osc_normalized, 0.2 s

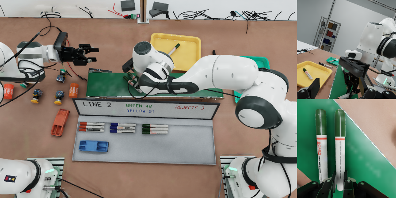R 454 0 95, 0 0 -100, 72 -70 0, 17. L 546 229 258, 0 -100 0, -94 0 34, 76. Camera 7 3 1092, 34 -3 -94, -1 -100 3

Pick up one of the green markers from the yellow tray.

[0.001, 0.003, -0.002, 0.000, 0.000, 0.000, 1.00, 0.000, 0.000, 0.000, 0.000, 0.000, 0.000, -0.71]
